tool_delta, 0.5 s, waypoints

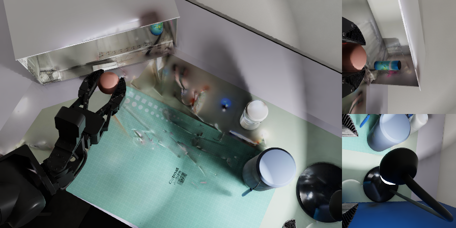R 279 749 -39, 22 84 50, 93 -3 -37, 105. L -141 837 296, 35 28 89, 92 5 -38, 43. Camera 941, 0 97 25, 100 0 0

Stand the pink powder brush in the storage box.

L506487515504500499457
